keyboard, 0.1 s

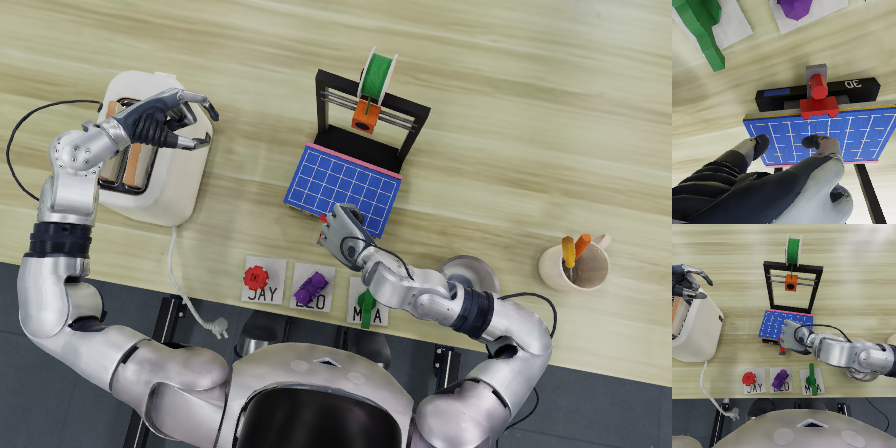R 37 700 112, 21 93 32, -87 3 49, 29, tips -3 75 134, -2 118 133, -11 81 86, -26 81 86, -39 85 77. L -168 574 232, 85 48 -24, 27 1 96, 31, tips 2 75 134, 1 120 134, 12 82 88, 27 82 88, 40 86 80. Camera 819, 2 98 17, 100 -2 0

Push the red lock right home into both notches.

R> d7 r3 w2 e1 z4 L> z2
